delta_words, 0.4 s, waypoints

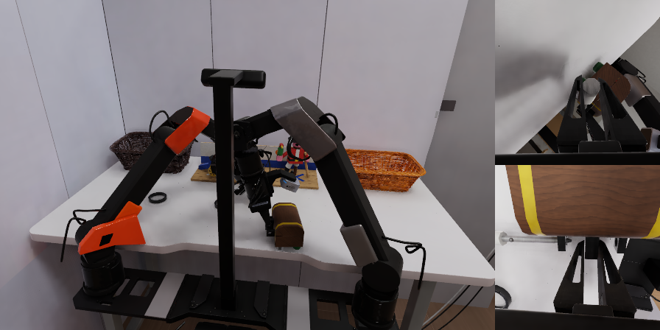R 55 466 688, 29 96 1, -1 2 -100, 12. L 56 486 826, 63 59 -50, 71 -71 6, 15. Camera 520, 0 41 91, 100 -1 0

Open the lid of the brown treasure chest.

R right 2 up 8 near 1 tipleft 6 close 12 L down 1 away 29 tipnear 1 ccw 1 close 15
